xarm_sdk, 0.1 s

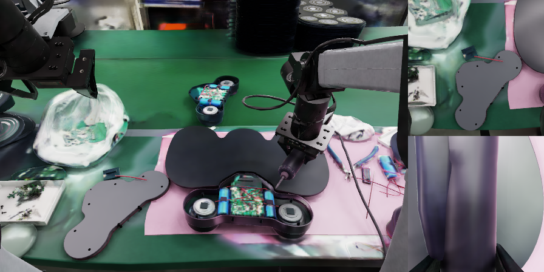R 366 -173 80, 19 -7 -98, -54 -84 -5, 36. L 280 263 302, 46 0 -89, 0 -100 0, 98. Camera -116 13 541, 76 4 -64, 3 -100 -3
right.set_servo_cartesian([365.5, -172.8, 79.8, -177.3, -11.5, -33.5])
right.set_gripper_position(311)
left.set_servo_cartesian([279.8, 263.4, 301.6, 179.7, -27.1, 0.1])
left.set_gripper_position(850)

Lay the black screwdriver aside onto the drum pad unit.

right.set_servo_cartesian([382.0, -152.0, 93.1, -178.9, -12.3, -41.3])
right.set_gripper_position(177)
